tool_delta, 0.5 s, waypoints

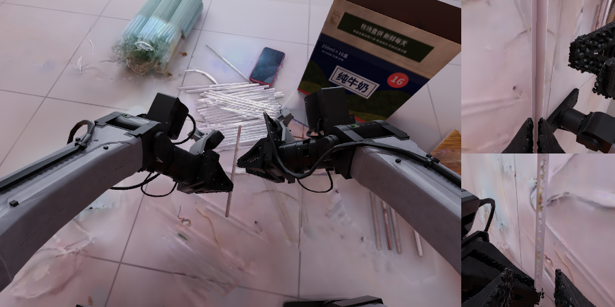R 43 447 184, -78 61 9, 60 79 -13, 32. L 3 464 142, 77 62 -16, 62 -78 -5, 6. Camera 570, 2 90 43, 100 -2 0

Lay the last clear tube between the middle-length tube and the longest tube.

R505490509505502499501 L500520493494501503495
